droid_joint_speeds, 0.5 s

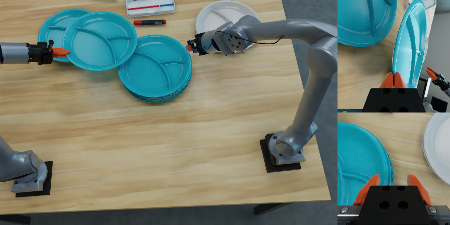R joints 37 102 -56 8 -7 21, 372 -161 128, 53 26 -81, 28 -95 -12, 42. L joints 12 109 -56 19 -54 -20, 388 280 136, 32 -77 -56, 21 -52 83, 2. Camera -260 -26 999, 41 -2 -91, -10 -99 -2

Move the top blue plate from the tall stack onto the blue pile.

[0.00, 0.00, 0.00, 0.00, 0.00, 0.00, 0.53, 0.36, 0.51, -0.61, 0.34, -0.04, 0.29, 1.00]
